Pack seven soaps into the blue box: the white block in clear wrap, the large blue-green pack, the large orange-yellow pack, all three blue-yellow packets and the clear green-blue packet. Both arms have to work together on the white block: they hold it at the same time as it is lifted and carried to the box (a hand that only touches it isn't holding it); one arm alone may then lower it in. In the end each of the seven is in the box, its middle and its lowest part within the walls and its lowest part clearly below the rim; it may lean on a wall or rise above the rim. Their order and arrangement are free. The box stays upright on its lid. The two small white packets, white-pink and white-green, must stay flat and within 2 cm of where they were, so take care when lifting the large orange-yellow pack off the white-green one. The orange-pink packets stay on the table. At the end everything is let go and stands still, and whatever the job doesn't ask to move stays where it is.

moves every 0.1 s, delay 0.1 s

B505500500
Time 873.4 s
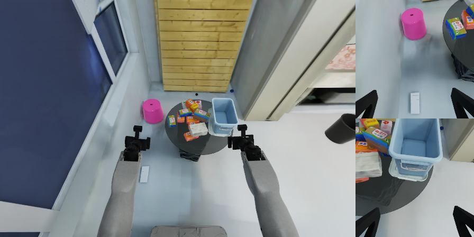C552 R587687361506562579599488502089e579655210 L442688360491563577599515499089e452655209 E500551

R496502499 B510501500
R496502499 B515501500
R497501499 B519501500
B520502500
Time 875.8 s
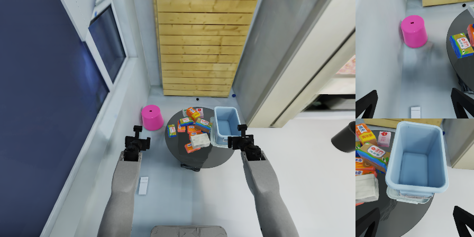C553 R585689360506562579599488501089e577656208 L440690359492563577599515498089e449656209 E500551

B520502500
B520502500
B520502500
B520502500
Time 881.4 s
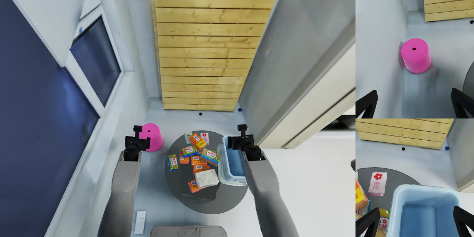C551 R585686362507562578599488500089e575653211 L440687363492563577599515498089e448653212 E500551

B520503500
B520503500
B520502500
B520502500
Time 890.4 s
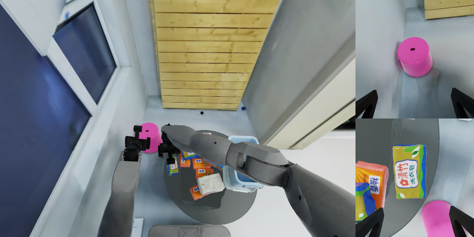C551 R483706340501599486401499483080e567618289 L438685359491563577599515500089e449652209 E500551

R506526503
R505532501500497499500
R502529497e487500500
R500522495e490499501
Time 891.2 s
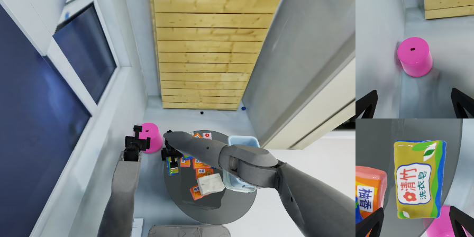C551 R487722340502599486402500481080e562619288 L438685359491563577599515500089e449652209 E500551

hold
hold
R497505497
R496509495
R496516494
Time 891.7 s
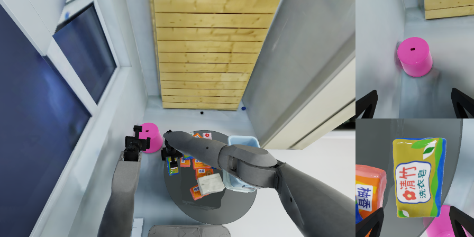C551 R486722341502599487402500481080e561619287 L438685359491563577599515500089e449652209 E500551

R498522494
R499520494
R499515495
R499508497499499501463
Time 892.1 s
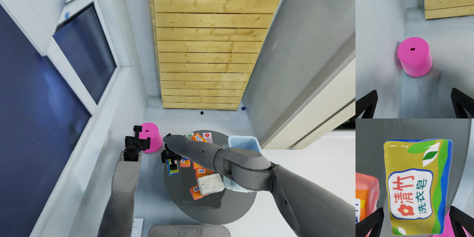C551 R486729339502599487402500482080e557621286 L438685359491563577599515500089e449652209 E500551

R500505498500499500463
R501502499500500500476
R500502499500500500481
R500502500500500500481
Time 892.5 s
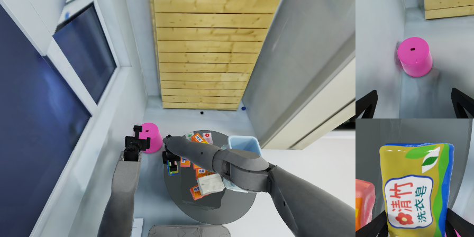C551 R485731338502599486402499481062e556621285 L438685359491563577599515500089e449652209 E500551

R500501500500500500481
R500495500
R501488500
R500476499
R501466502
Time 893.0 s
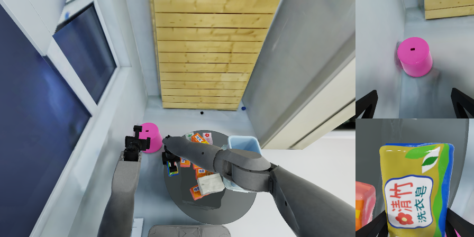C551 R485729336503599486402500480062e558621285 L438685359491563577599515500089e449652209 E500551

R501451506501503500490
R501440506501506500490
R501433505501507501490
R501432504501506502490
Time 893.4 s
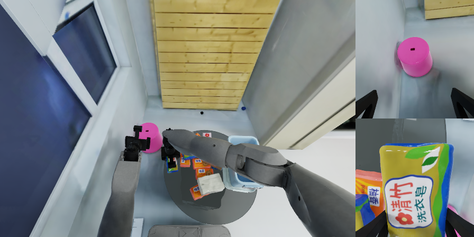C551 R485709337503599486401500486062e569618289 L438685359491563577599515500089e449652209 E500551

R511439504500506501490
R519446504500507501490
R536462505501516500490
R548474505501524499490
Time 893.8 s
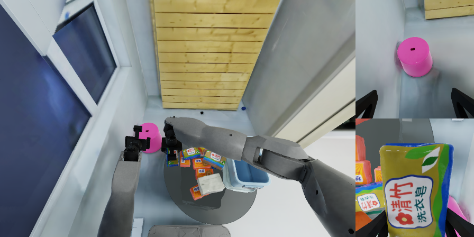C551 R489686337499599486400499497062e582613292 L438685359491563577599515500089e449652209 E500551

R563489504500528499490e560493488
R571497502499528499490e563493482
R575500502499528500490
R578501501499529500490e563495471
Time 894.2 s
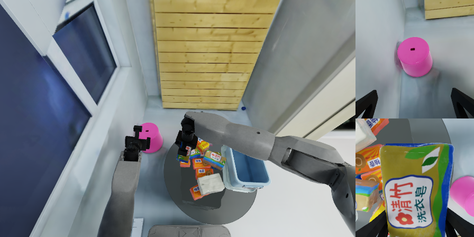C551 R510681340495599488405499532062e602610288 L438685359491563577599515500089e449652209 E500551

R579500503500531500490e561493467
R581500502500532500490e559492464
R582499503500532500490e556491462
R582499502500531500490e552490461
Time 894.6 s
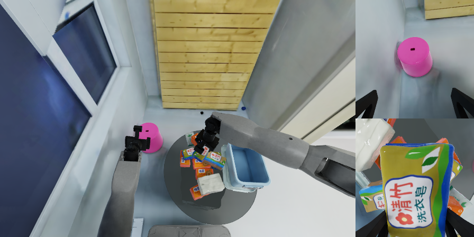C551 R535681341490599490423499564062e622608277 L438685359491563577599515500089e449652209 E500551

R582501500499531499490e548489461
R579501499499530499490
R575502499499528499490
R570500500499527500490
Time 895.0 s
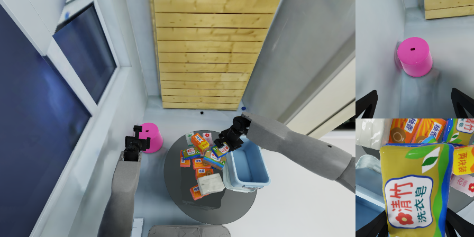C551 R565681342487599494457500590062e639604264 L438685359491563577599515500089e449652209 E500551

R567500500500526500490
R566500501500525500490
R557501499499521499490
R547501500499517499490
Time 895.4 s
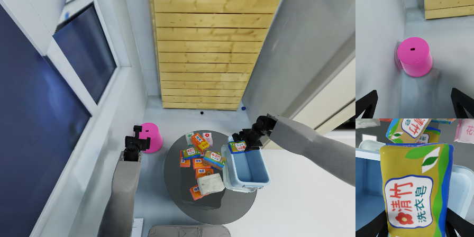C551 R589680343486599499490499600062e649599253 L438685359491563577599515500089e449652209 E500551

R529500500500511500490
R517499500500507501490
R507500500500503501490e501503495
R503499501e499504497
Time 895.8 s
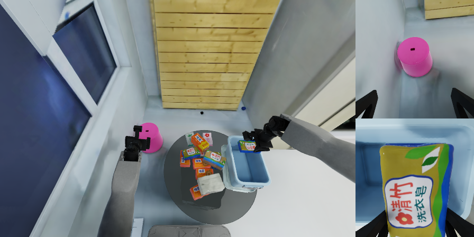C551 R601681343486599501505500600062e653596249 L438685359491563577599515500089e449652209 E500551

hold
hold
hold
hold
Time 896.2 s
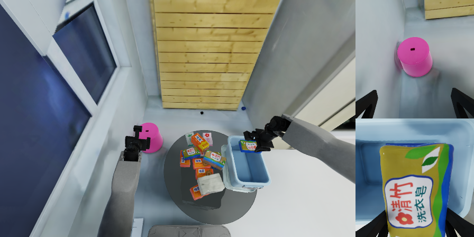C551 R602681343486599502506499600062e653597248 L438685359491563577599515500089e449652209 E500551

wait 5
R497508502
R495516503
R494533503
R496546501
R498553499
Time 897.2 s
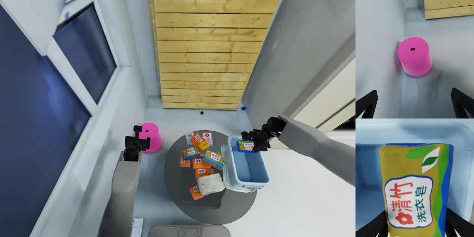C551 R600686346485599502506498600062e650600250 L438685359491563577599515500089e449652209 E500551

R498555496
R498555496
R498555497
R498552498
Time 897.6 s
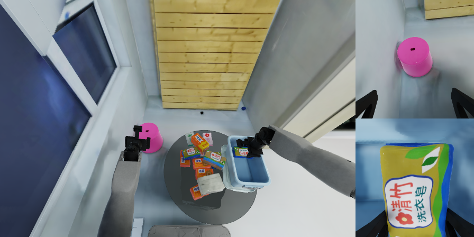C551 R600707345485599501505499600062e643609251 L438685359491563577599515500089e449652209 E500551

R498548499
R498537499
R498530498
R499521499
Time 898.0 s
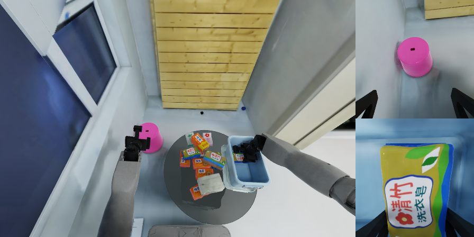C551 R600723344485599501506500600062e635616253 L438685359491563577599515500089e449652209 E500551

R500516500
R500510499500499499514
R500507498500499499512
R500504499500499500511
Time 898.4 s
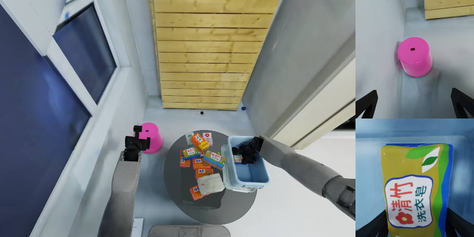C551 R600727345486599501505500600067e633618254 L438685359491563577599515500089e449652209 E500551

R501504499
R501504498
R502504498
R502504498
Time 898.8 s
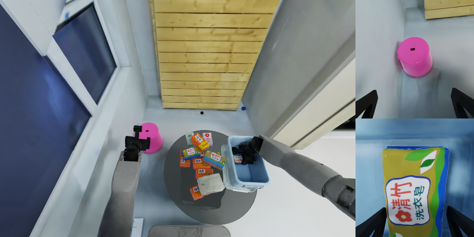C551 R599727345485599501505500600073e632618254 L438685359491563577599515500089e449652209 E500551

R501503499
R500502499
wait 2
R500495500
R500489500
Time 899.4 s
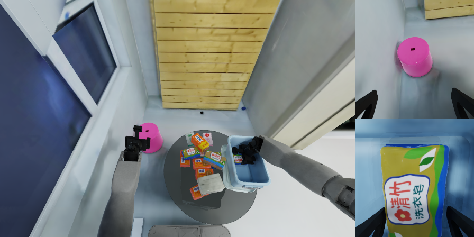C551 R599727345485599501505499600073e633618254 L438685359491563577599515500089e449652209 E500551

R500480500
R504473499
R505458500
R504447500
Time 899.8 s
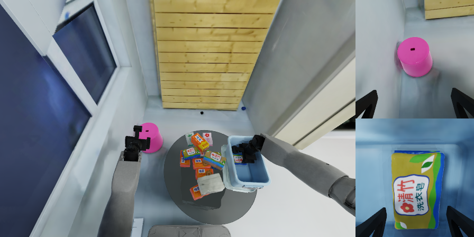C551 R598720344485599501504500600073e637615253 L438685359491563577599515500089e449652209 E500551

R493442501500504501500
R484442500501507502500
R470448497500508503500
R461453494500507504500
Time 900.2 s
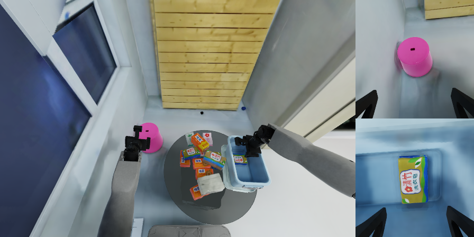C551 R594697345484599503511498599073e644607250 L438685359491563577599515500089e449652209 E500551

R450468493501510506509
R443479492501513507509
R437497489501515508506
R430506487501514508500e469542489
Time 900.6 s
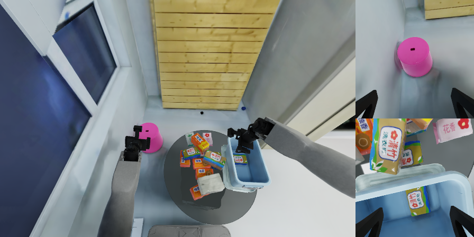C551 R576682346477597510528497596081e643609249 L438685359491563577599515500089e449652209 E500551

R434516485500512507500e464545487
R440523484499510507500
R458525488499507505500
R473525492499505503500
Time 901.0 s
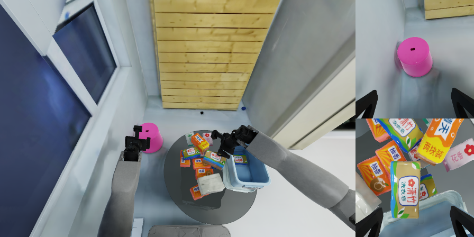C551 R553688342471594516543498590082e632623246 L438685359491563577599515500089e449652209 E500551

R489529495
R499529500
R501525499
R501519499
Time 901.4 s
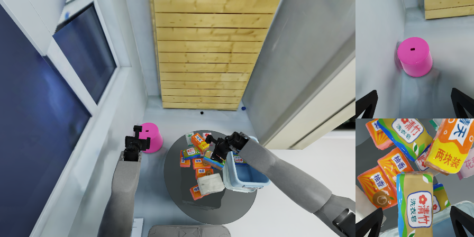C551 R549697341470594517546499589082e625629243 L438685359491563577599515500089e449652209 E500551

R499515498
R499513499
R500508499
R500504498
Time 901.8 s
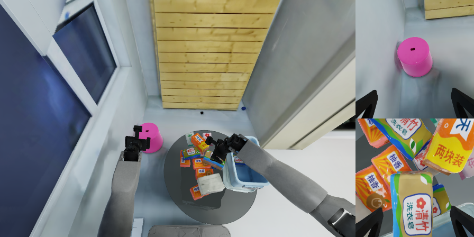C551 R549702342470594517547499588082e624630243 L438685359491563577599515500089e449652209 E500551

R500502499
R500502499
R500502499
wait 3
R501505497500498500500
R501508494500496500500
R502514495
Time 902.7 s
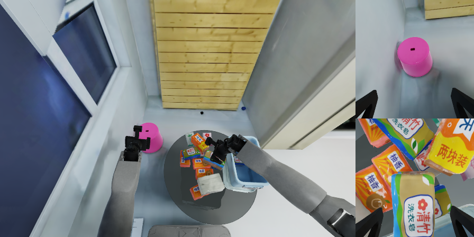C551 R548703341469594517545499589082e623631243 L438685359491563577599515500089e449652209 E500551

R502517498
R501519501
R497520501
R495515501
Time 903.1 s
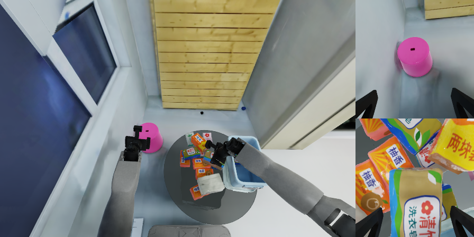C551 R549710340469594516544499590082e622631242 L438685359491563577599515500089e449652209 E500551

R497512500
R499506501500499500460
R500504501500499500460
R500502501500500500471
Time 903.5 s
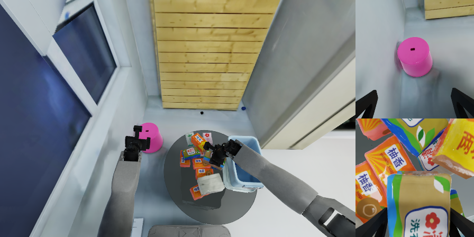C551 R548714340469594516543499590063e620633243 L438685359491563577599515500089e449652209 E500551

R500502499500500501482
R500502499500500500482
R500501500500500500482
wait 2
R499494500
R499487499
R498476499
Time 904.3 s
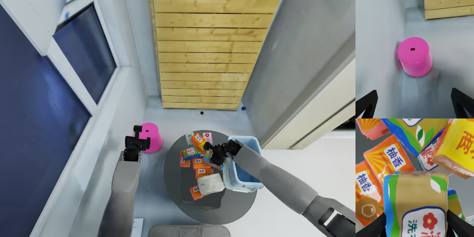C551 R548714340470594516543499590058e620632243 L438685359491563577599515500089e449652209 E500551

R496467499
R498455505502499501490
R499449508502497501490
R500437507501494501490
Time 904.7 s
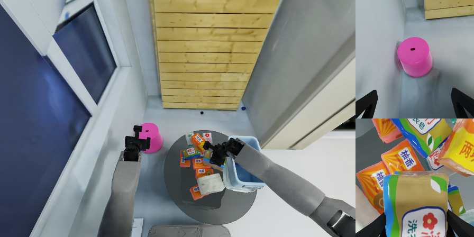C551 R546704336469594513542501591058e624630243 L438685359491563577599515500089e449652209 E500551

R502427507502492500490
R505426509503491500490
R508431511504491500490
R521450511503492499490
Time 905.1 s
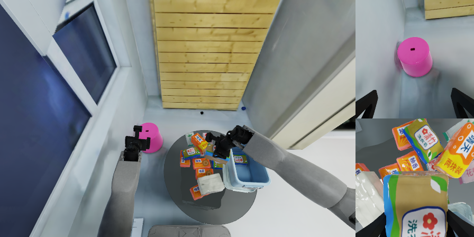C551 R546680337467594509531502595058e634620248 L438685359491563577599515500089e449652209 E500551

R531464509502492500490
R551481511502492499490
R564492512501492499490
R571500514501493499490
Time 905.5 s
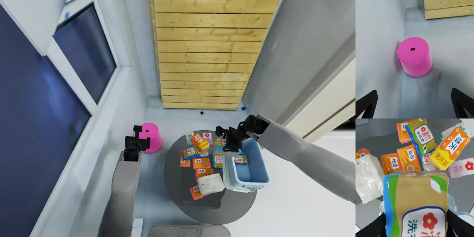C551 R558669339465594506518500598058e643609250 L438685359491563577599515500089e449652209 E500551

R572504514501493499490
R559504511501494499490
R547503510501495500490
R529500508501497500490e504497497
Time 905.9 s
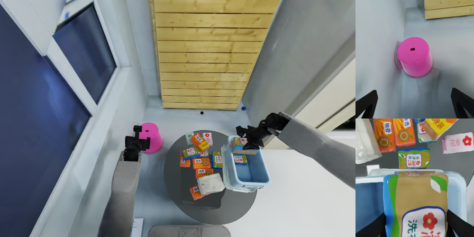C551 R584673343466594503508500600058e651601246 L438685359491563577599515500089e449652209 E500551

R518498506500498500490e501500498
R506497503
R500498502
R497496502
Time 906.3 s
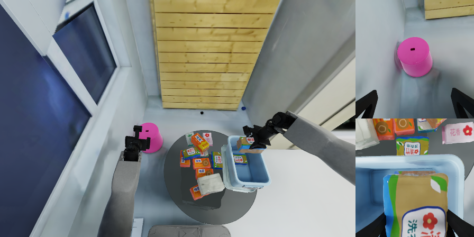C551 R591674344467594501505501600058e652601246 L438685359491563577599515500089e449652209 E500551

R498495503
R498495503
R498495502
R498496503
R499497502
R500498502
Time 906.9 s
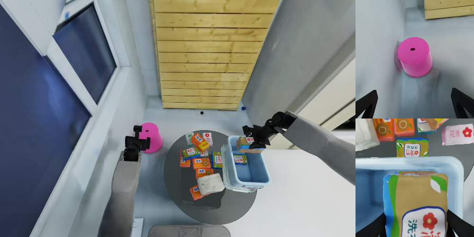C551 R591673344466594502505500600058e651601246 L438685359491563577599515500089e449652209 E500551

hold
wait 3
R498507500
R497513501
R497528501
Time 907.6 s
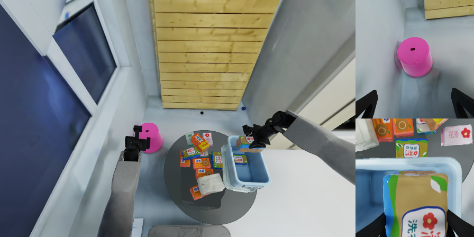C551 R590673345466594502505500600058e651601246 L438685359491563577599515500089e449652209 E500551

R498540500
R498548497
R499549496
R499548498
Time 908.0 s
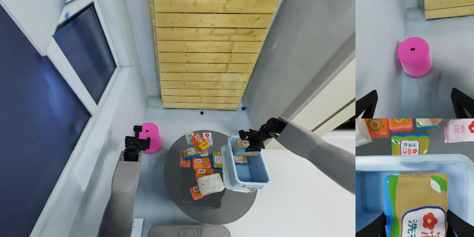C551 R590687345466594502505500600058e647606247 L438685359491563577599515500089e449652209 E500551

R499547500
R499542499
R498538498
R499530498
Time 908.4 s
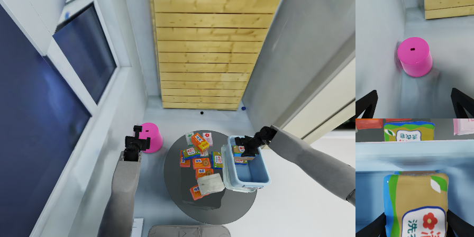C551 R590703345466594502505500600058e641613248 L438685359491563577599515500089e449652209 E500551

R500524500
R500517499
R501513500
R500509499501499500514
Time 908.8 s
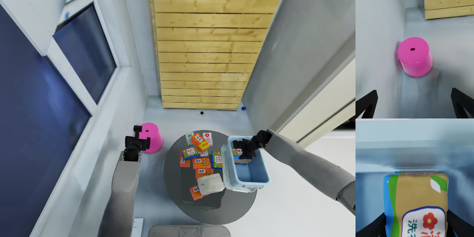C551 R590710345466594501505500600058e638616249 L438685359491563577599515500089e449652209 E500551

R500507499501499500513
R500505498500499500511
R501507496
R501507495
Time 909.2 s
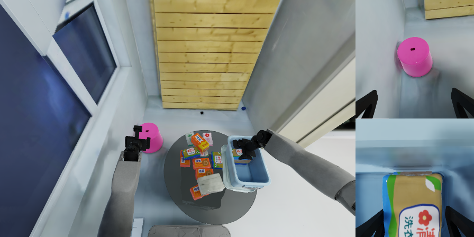C551 R589710346465594503505499600070e637616249 L438685359491563577599515500089e449652209 E500551

R500507495
R501508495
R501506496
R501504498
R501503499
R501502499
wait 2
R500495500
R500489500
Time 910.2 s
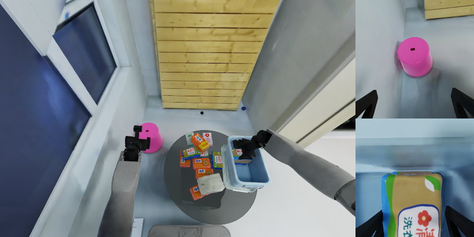C551 R589710346465594503505499600070e637616249 L438685359491563577599515500089e449652209 E500551

R498478501500501500500
R500472500500503500500
R491461503501508501500
R481454506501512503500
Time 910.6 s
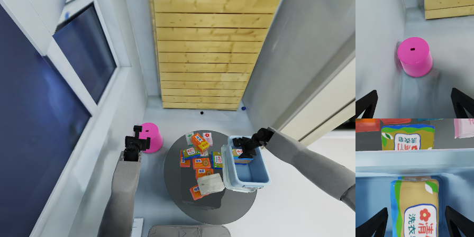C551 R587702346465594503508499600070e640614248 L438685359491563577599515500089e449652209 E500551

R471455506501514504500
R468462506500514503500
R463475505500517504513
R458483507502520505513
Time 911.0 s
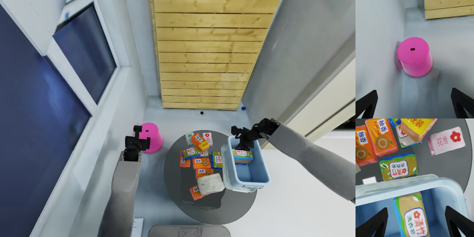C551 R578684351463592513529498596072e641613246 L438685359491563577599515500089e449652209 E500551

R443497507502526507507
R431505508502530508500
R426522507503530508500e421568478
R422533507503532508500e408568475
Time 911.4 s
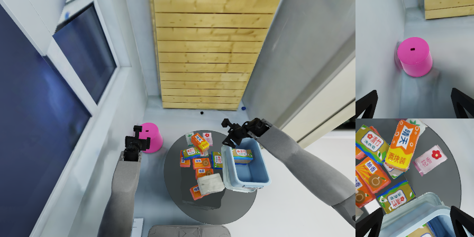C551 R562680357463588530558496582082e631624244 L438685359491563577599515500089e449652209 E500551

R431543511502528507500e409559481
R438550514502525506500e410551487
R451551516500519504500e425537495
R460550515499513503500e439526503
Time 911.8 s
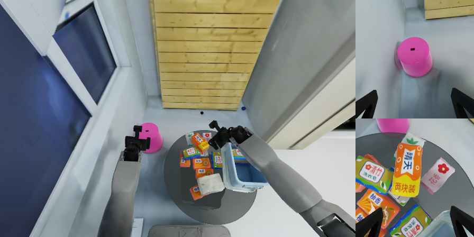C551 R547689360466585541574497568082e613637240 L438685359491563577599515500089e449652209 E500551

R468542512499507502500e456516507
R479528508499503502500e474508508
R491515506
R500507509
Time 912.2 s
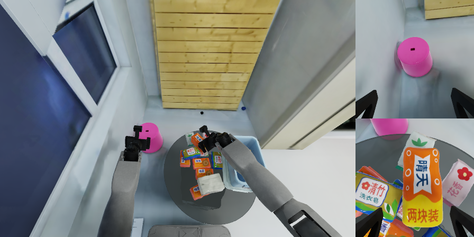C551 R536704362467585541579501561082e598643241 L438685359491563577599515500089e449652209 E500551

R502503508
R500502503
hold
hold
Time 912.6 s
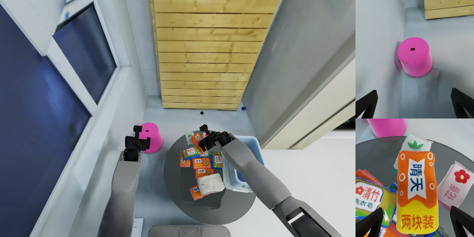C551 R536705364468585542580500561082e597643243 L438685359491563577599515500089e449652209 E500551

hold
hold
R499504504500499500500
R497508506
R496512510500499500500
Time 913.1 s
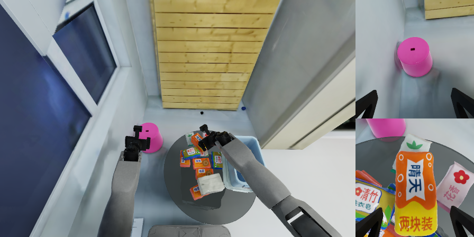C551 R537705366468585543580500560082e596643244 L438685359491563577599515500089e449652209 E500551

R492515509
R490518509
R491518510
R492515508
